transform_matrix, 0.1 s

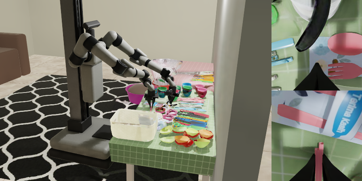R 383 139 12, 0 0 -100, 97 24 1, 10. L 509 222 14, 0 -34 -94, -100 3 -1, 0. Camera 910 -1657 821, -32 88 -34, 94 34 0
right matrix: -0.236 0.972 0.005 0.383 0.972 0.236 0.003 0.139 0.002 0.005 -1.000 0.012; gripper: 0.010
left matrix: -0.034 -0.999 -0.004 0.509 -0.938 0.033 -0.344 0.222 0.344 -0.007 -0.939 0.014; gripper: 0.000

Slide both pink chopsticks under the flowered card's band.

right matrix: -0.249 0.969 -0.005 0.380 0.969 0.249 0.002 0.139 0.003 -0.004 -1.000 0.022; gripper: 0.006
left matrix: -0.027 -1.000 -0.011 0.504 -0.940 0.029 -0.341 0.222 0.341 0.001 -0.940 0.008
